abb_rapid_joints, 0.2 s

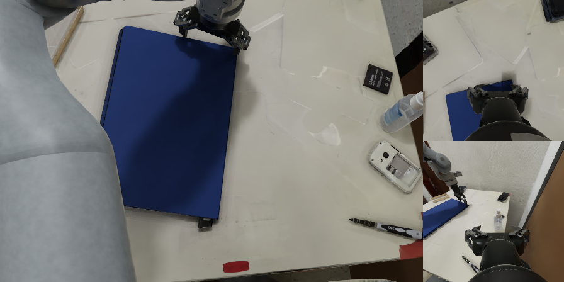R joints -121 72 70 135 21 -32 -38, 301 -329 158, 78 25 -58, 29 -96 -2, 102. L joints -26 -78 106 -67 -148 38 -23, 562 40 14, 12 -8 -99, -39 -92 3, 95. Camera 99 195 858, 30 -16 -94, -7 -99 15
T_ROB_R: MoveAbsJ [-120.7,72.0,70.3,134.9,20.7,-32.1,-37.9], vmax, fine, tool0;
T_ROB_R: g_MoveTo 101.8;
T_ROB_L: MoveAbsJ [-25.9,-78.4,106.3,-67.3,-148.2,38.4,-23.3], vmax, fine, tool0;
T_ROB_L: g_MoveTo 95.4;

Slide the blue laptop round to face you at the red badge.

T_ROB_L: MoveAbsJ [-25.9,-77.3,107.1,-66.9,-148.7,38.9,-24.1], vmax, fine, tool0;
T_ROB_L: g_MoveTo 92.3;
